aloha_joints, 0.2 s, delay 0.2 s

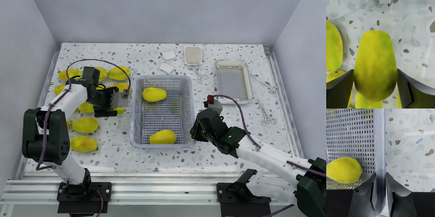R joints 44 63 33 -19 15 44, 222 -119 96, 65 26 -71, 2 -94 -33, 14. L joints -5 95 62 -43 24 86, 339 238 72, 21 -43 -88, -97 1 -24, 67. Camera -159 7 962, 49 0 -87, 1 -100 0
[-0.086, 1.659, 1.089, -0.751, 0.416, 1.499, 0.78, 0.767, 1.092, 0.583, -0.332, 0.268, 0.760, 0.17]

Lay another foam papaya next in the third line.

[-0.065, 1.712, 1.044, -0.596, 0.523, 1.517, 0.42, 0.767, 1.092, 0.583, -0.332, 0.268, 0.760, 0.00]
